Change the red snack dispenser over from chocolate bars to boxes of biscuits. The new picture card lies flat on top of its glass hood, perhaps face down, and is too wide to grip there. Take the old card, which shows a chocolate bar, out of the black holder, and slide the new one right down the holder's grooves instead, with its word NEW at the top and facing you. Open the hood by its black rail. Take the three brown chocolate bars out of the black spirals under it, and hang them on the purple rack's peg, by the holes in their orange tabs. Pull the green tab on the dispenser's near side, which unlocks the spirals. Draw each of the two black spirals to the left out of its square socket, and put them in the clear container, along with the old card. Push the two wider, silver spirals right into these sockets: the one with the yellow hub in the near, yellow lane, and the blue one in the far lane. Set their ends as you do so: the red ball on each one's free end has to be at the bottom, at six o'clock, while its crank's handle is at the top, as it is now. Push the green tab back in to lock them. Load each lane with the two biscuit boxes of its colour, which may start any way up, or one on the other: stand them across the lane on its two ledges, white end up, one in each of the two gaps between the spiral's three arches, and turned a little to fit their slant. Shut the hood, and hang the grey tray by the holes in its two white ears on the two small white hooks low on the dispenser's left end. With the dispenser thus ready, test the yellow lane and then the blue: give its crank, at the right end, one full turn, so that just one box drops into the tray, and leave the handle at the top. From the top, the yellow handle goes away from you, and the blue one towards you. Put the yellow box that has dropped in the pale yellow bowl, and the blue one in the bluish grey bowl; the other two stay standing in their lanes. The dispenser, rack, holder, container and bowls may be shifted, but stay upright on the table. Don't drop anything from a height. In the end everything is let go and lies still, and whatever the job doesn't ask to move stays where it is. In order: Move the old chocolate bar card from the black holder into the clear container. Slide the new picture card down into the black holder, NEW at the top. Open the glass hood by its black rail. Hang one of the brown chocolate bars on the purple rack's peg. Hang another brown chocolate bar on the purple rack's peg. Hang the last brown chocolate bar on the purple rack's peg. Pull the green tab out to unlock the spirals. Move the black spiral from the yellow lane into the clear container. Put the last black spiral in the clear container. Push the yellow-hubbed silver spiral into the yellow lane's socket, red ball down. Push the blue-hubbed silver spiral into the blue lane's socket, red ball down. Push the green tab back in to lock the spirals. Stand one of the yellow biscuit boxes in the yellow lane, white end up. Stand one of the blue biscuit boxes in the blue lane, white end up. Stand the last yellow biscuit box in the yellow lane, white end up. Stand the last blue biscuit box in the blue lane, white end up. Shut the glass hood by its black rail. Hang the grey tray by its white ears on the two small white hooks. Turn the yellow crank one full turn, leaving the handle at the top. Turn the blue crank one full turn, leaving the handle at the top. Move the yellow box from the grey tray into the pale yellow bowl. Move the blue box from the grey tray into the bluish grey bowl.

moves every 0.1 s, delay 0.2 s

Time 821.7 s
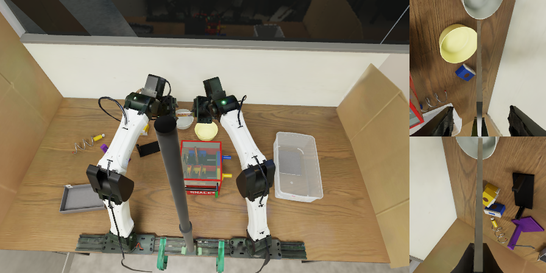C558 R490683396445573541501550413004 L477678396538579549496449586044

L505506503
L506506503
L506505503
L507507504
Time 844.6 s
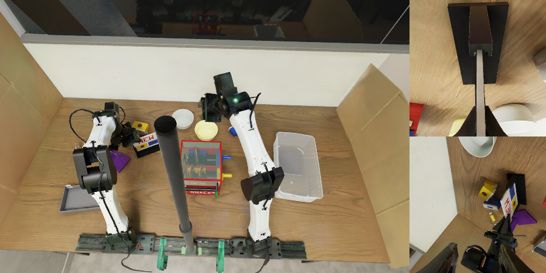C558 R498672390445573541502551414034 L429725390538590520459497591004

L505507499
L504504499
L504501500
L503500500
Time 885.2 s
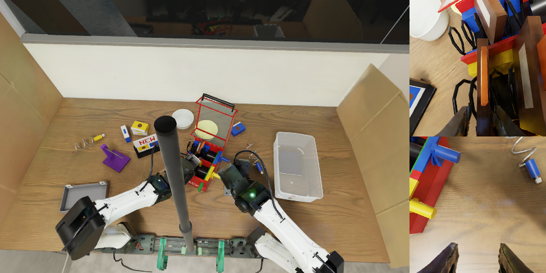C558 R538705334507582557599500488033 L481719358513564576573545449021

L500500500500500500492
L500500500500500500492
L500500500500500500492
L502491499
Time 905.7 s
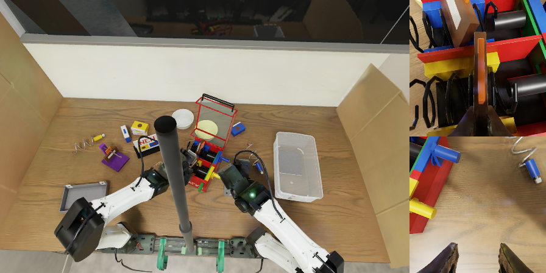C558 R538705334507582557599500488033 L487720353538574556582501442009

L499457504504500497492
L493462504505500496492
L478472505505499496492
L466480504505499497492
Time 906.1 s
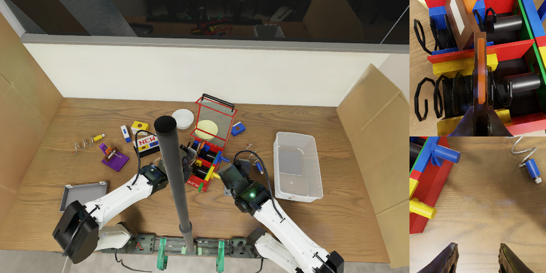C558 R538705334507582557599500488033 L486713353537575555582501443009

L453490502504499498492
L445504497
L443516494500502501492
L448518493500504501492
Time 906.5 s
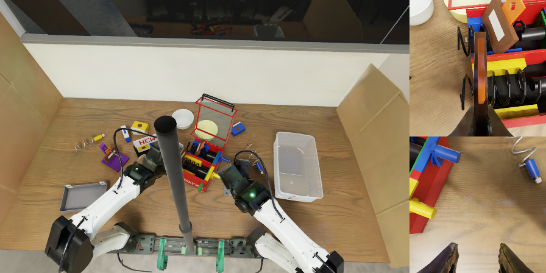C558 R538705334507582557599500488033 L467710357534572560586501450009

L453519493501505500492
L456520493501506500492
L458521494502507499492
L459520496503507499492
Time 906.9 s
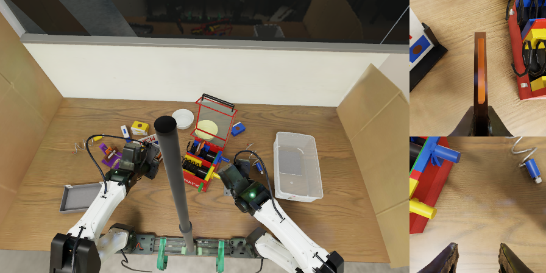C558 R538705334507582557599500488033 L449717357531574560588500453009

L459523496503507499492
L458525496502507500492
L457523496502507500492
L457521497503507500492
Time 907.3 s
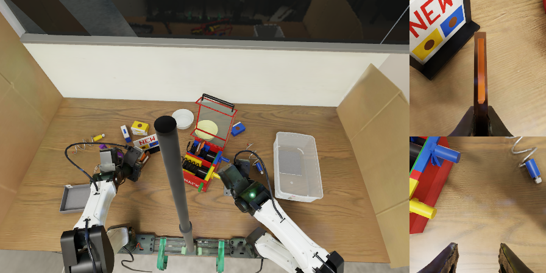C558 R538705334507582557599500488033 L430724357530574560590500456009

L466513501505507500492
L473503507507507501492
L480493514508507501492
L481488517508506502492
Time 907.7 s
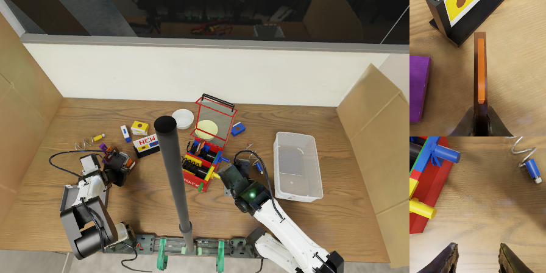C558 R538705334507582557599500488033 L416734355532575558589497455009

L489488514507505501492
L496489509505504501492
L500490506504503500492
L500490506504502500492
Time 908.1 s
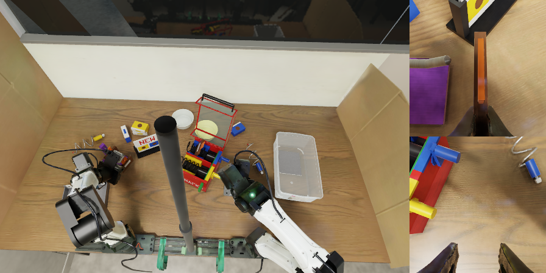C558 R538705334507582557599500488033 L412733358533574559588500452009

L500491506504502499492
L500491506504501499492
L500492505503501499492
L500495503
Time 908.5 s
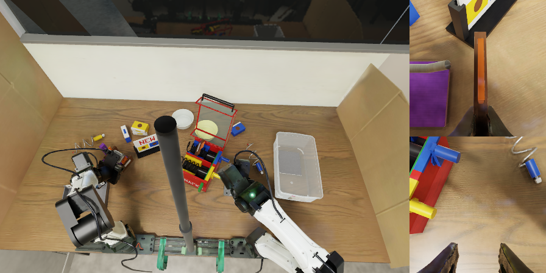C558 R538705334507582557599500488033 L412732359533573560587500451009

L499497502
hold
hold
hold
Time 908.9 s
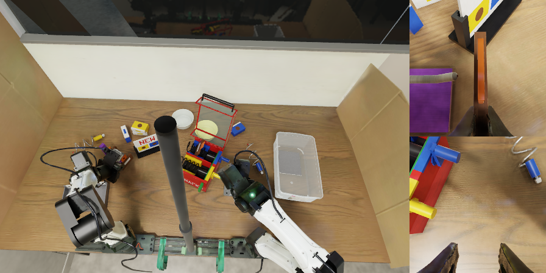C558 R538705334507582557599500488033 L412731360534571561587501451009

hold
L499500500
L498500500499499501492
L496500501
L495500501
L494501502
L494502502
L494502502
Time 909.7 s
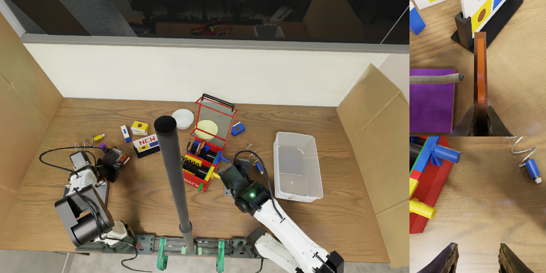C558 R538705334507582557599500488033 L411730360534571561587501451009

L494501501
L495502501
L495502502
L495503502
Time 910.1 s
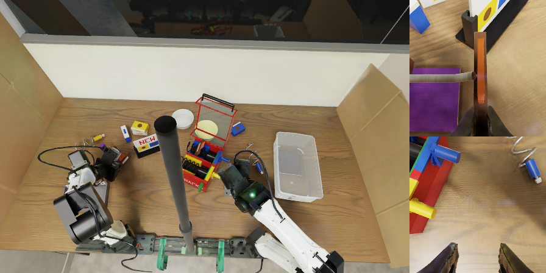C558 R538705334507582557599500488033 L409731361534572561587501451009

L494503503
L496502502
L497501501
L498500501
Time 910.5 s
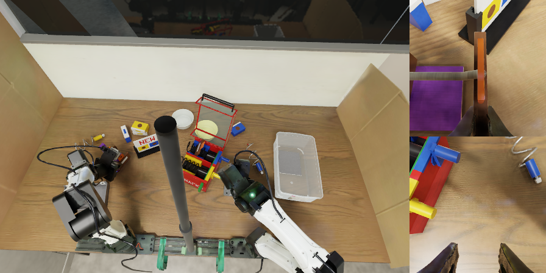C558 R538705334507582557599500488033 L408732361534572560587500451009

L498500501
L499500501
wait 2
L497502502500500502492
L496503503
L493504504
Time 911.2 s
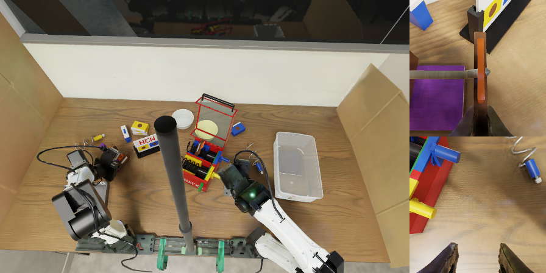C558 R538705334507582557599500488033 L408732362533572561587501451009

L491505504
L486504506
L485502507
L485501507
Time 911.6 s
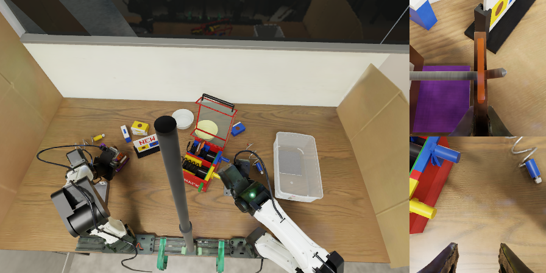C558 R538705334507582557599500488033 L405733363533572561587501451009

L491501504
L494501502
L495501501
L494501502
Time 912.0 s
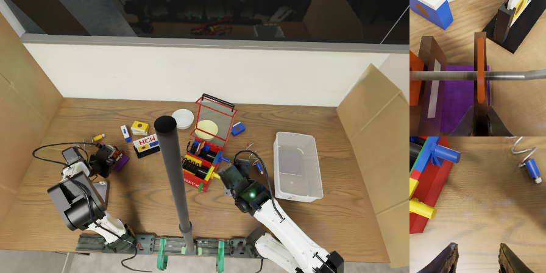C558 R538705334507582557599500488033 L400733366532572561588503452009

L494501502
L495501502
L497501501
hold
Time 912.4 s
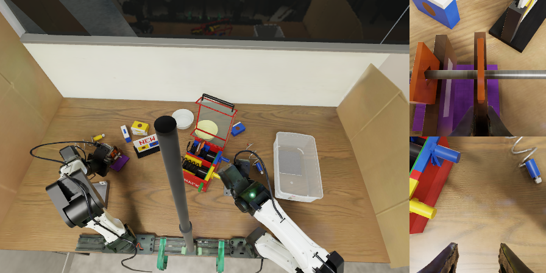C558 R538705334507582557599500488033 L397733368531573561588503452009

L502501499
L502501498
L502501498
L502501499
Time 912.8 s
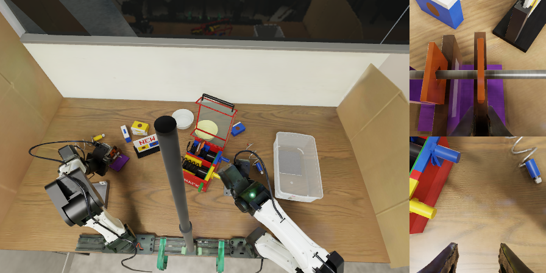C558 R538705334507582557599500488033 L397733368532573561587503452009

hold
hold
L501501500500500500516
L501501500500500500516
L501501500500500500512
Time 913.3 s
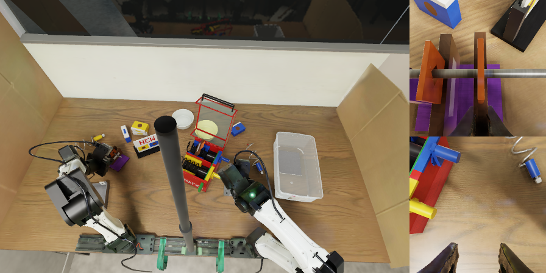C558 R538705334507582557599500488033 L397733367532572561587502451018

hold
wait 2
R506496497
R512492494
R522483489 L498495493
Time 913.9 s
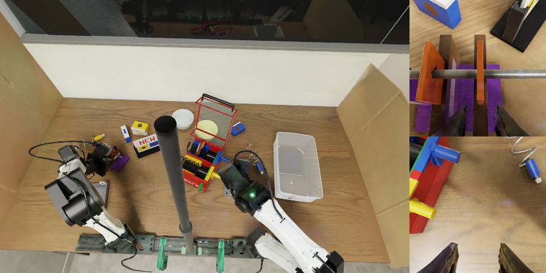C558 R539705334507582557599500488033 L397733368532572561587502451024

R528476487 L495489487
R523474489502497502500 L491480482
R517477491502496502500 L486468482503501503500
R507486495501495501500 L487461486506502505500
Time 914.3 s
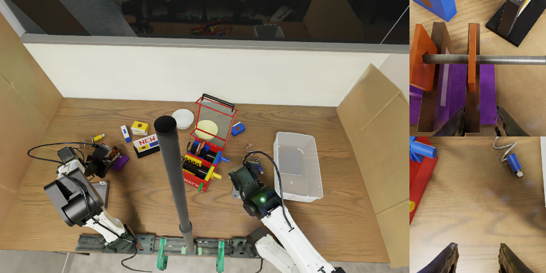C558 R549699329510582557599500484033 L397733362535574557588495453024

R500492498500495501500 L490462489507502507500
R496494499500495501500 L505468492507502507500
R497494499500497502500 L518472494506501507500
R498494499 L534474493505499507500
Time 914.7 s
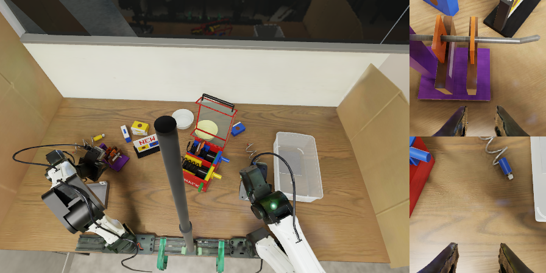C558 R551698328508582557599499487033 L395723358532573561588501452024

R498494500 L546480491503497505500
R498495500 L552484491501494504500
R499497500 L552487492500492503500
L550491493498490503500
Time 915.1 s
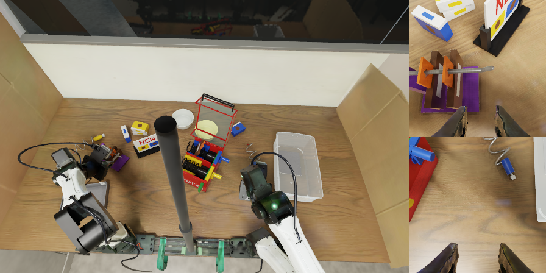C558 R550697328506582557599501488033 L410714357527570566586514450024

L545495494497488502500
L538498496497487502500
L532501497497486503500
L528502498498485503500
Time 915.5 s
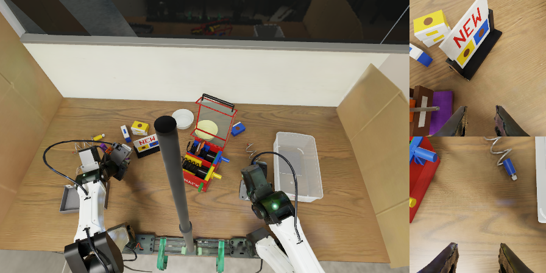C558 R550696328506582557599501488033 L430709357524569568585519450024

L526502499498485504500
L524502500499485504500
L523501502500484505500
L524499504502484506500
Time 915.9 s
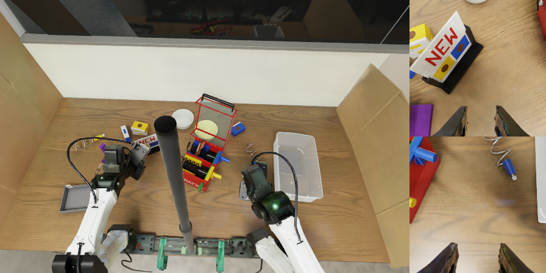C558 R550696328506582557599501488033 L443708356520571568585522452024

L525498506502484506500
L529493510505484506500
L533487514507484506500
L540485516509484506500
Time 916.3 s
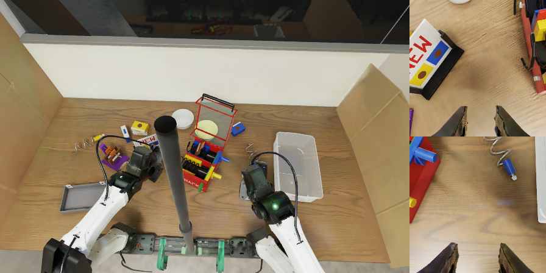C558 R550696328506582557599501488033 L457711355513573567585527454024

L544486517510483507500
L546488516510483506500
L545488516511483506500
L543489515511484505500
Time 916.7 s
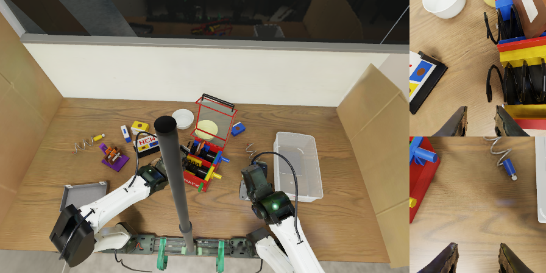C558 R550696328506582557599501488033 L480712358502572570584537459024

L543490514511486505500
L532492514511488503500
L524493515510489502500
L508495517509491502500
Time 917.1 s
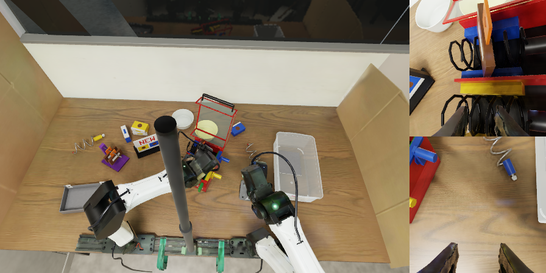C558 R550696328506582557599501488033 L496713361493568573584544467024

L500498519508493501500
L495496514506494501500
L494494508505495501500
L493492507505496502500
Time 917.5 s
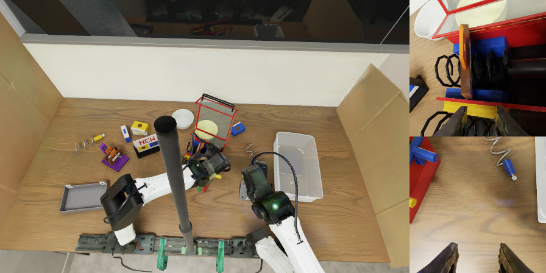C558 R550696328506582557599501488033 L499715364491566575585545471024

L493491507505496501500
L493492506505496501500
L493492506504496502500
L494493505504496501500
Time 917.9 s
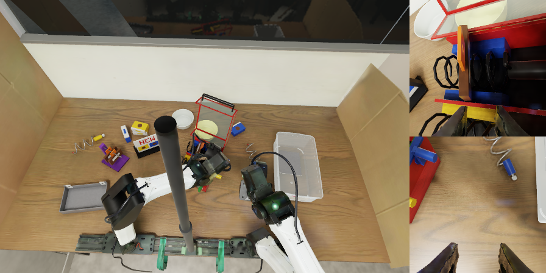C558 R550696328506582557599501488033 L499715364490565575585545472024

L496494504503497500500
L498497502
L500498501
hold
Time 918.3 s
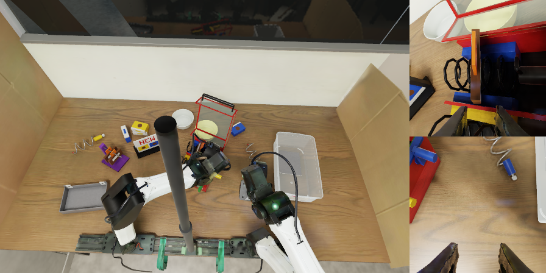C558 R550696328506582557599501488033 L497713366487563577585547476024

hold
hold
hold
hold
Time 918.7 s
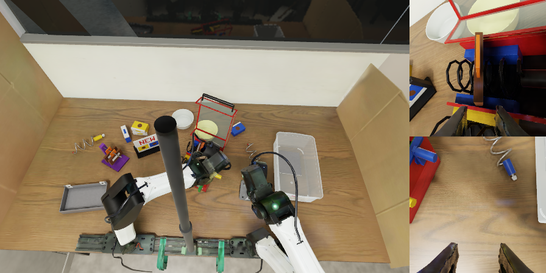C558 R550696328506582557599501488033 L497713366487562577585546477024

L499505504
L498509509498501500500
L497512513
L497514511497503501500
L499514508497504501500
L500513503497504502500
L498515501496504503500
